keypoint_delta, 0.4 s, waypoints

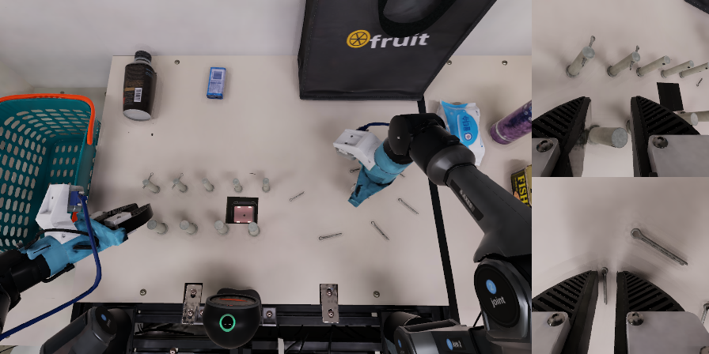R 206 676 178, -6 100 -8, 65 10 75, 15. L -252 605 115, 51 65 56, 83 -53 -14, 32. Camera 691, -1 96 29, 100 1 0

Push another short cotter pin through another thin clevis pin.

R499506500494498493500500499 L500500500503498499496503500
